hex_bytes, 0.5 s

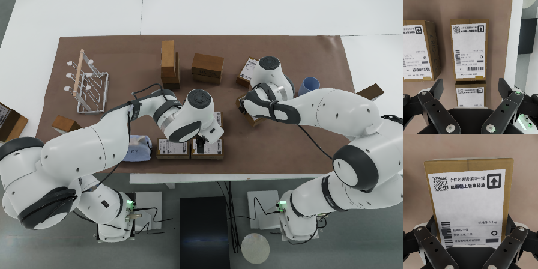R 225 1065 553, -1 100 0, 88 1 48, 85. L -15 987 370, -1 100 0, -3 0 -100, 88. Camera 1135, -1 93 37, 100 1 0

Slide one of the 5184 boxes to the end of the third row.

8579257B3804802CB17FD800800800800800800000
